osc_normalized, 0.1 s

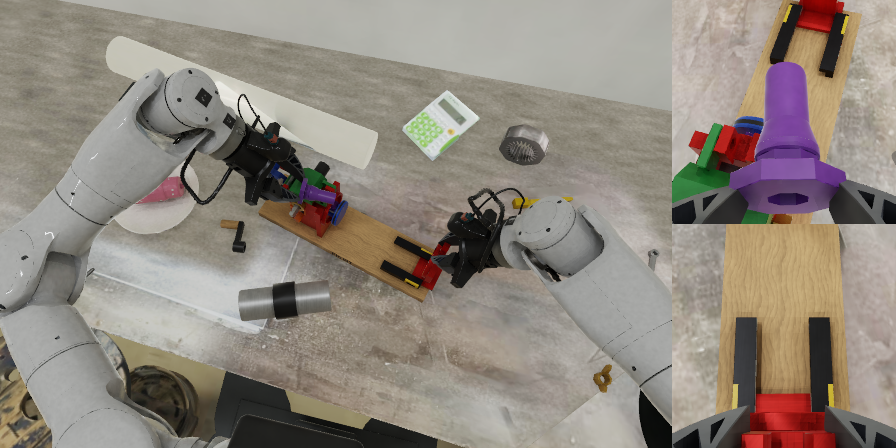R 425 -157 160, 14 48 -87, 96 -28 0, 32. L 462 125 222, 4 -60 -80, -100 -2 -4, 43. Camera 105 -29 965, 38 9 -92, 23 -97 0

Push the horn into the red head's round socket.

[0.000, 0.000, 0.000, 0.000, 0.000, 0.000, 1.00, 0.013, -0.151, -0.021, -0.016, 0.000, -0.059, 1.00]
